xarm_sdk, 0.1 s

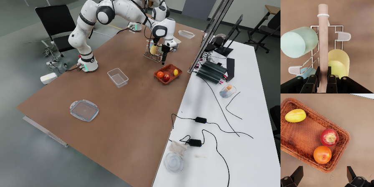R 702 -274 197, 15 -12 -98, 15 -98 14, 88. L 504 19 172, 0 0 -100, -15 -99 0, 16. Camera 852 -1168 868, -22 55 -81, 89 45 7
right.set_servo_cartesian([702.1, -273.7, 197.4, 171.6, -7.2, 9.8])
right.set_gripper_position(845)
left.set_servo_cartesian([503.8, 18.8, 172.4, -179.9, -0.1, -8.5])
left.set_gripper_position(156)

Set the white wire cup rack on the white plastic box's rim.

right.set_gripper_position(849)
left.set_servo_cartesian([503.3, 18.2, 207.4, -179.8, 0.1, -8.4])
left.set_gripper_position(0)
